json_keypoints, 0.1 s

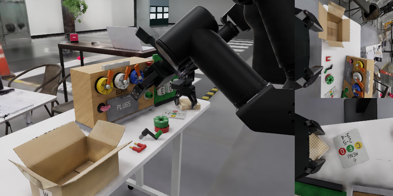R 426 -335 14, 1 0 -100, 100 0 1, 84. L 288 227 265, 64 4 -77, 6 -100 0, 107. Camera -128 780 500, 55 -76 -33, -81 -58 0
{"right": {"points": [424.4, -335.1, 133.7, 373.5, -334.6, 13.2, 477.7, -334.4, 14.2]}, "left": {"points": [211.3, 221.9, 356.8, 292.0, 163.5, 264.8, 284.4, 289.9, 265.0]}}

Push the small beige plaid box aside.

{"right": {"points": [423.0, -344.1, 132.5, 372.0, -343.8, 12.1, 475.7, -344.0, 12.9]}, "left": {"points": [211.2, 221.6, 356.8, 291.9, 163.3, 264.7, 284.3, 289.7, 264.9]}}
